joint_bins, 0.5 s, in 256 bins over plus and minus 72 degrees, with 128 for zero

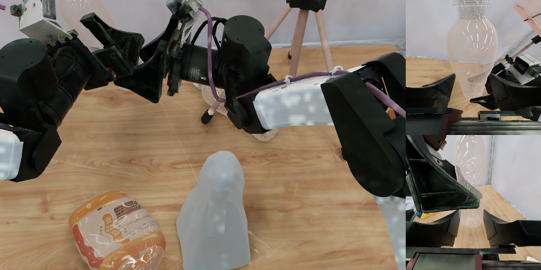R joints 28 126 82 55 -46 13, 456 82 213, 26 96 12, 96 -25 -10, 55. L joints -22 97 52 49 0 -30, 474 103 246, 93 -36 6, -34 -80 50, 90. Camera -121 1 707, 65 -5 -76, -7 -100 0

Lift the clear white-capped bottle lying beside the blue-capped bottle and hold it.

128 128 128 128 128 128 40 128 128 128 129 129 128 254
